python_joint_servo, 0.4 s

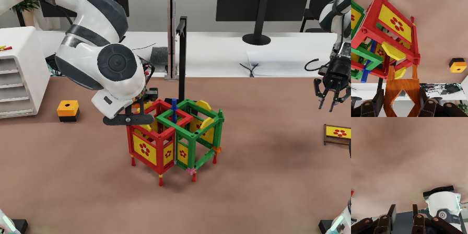R joints 18 11 -31 -120 18 86 7, 373 -535 226, -60 35 -72, -47 -88 -4, 26. L joints 57 21 -141 -140 65 107 63, 254 114 330, 70 3 -71, -5 100 -1, 56. Camera -502 0 817, 81 -1 -59, 0 -100 1
right.servo_j([0.318, 0.187, -0.538, -2.092, 0.313, 1.502, 0.124])
right.gripper.move(0.026)
left.servo_j([0.997, 0.373, -2.455, -2.451, 1.133, 1.873, 1.094])
left.gripper.move(0.056)

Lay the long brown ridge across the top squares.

right.servo_j([0.273, 0.158, -0.580, -2.150, 0.224, 1.593, -0.022])
left.gripper.move(0.016)
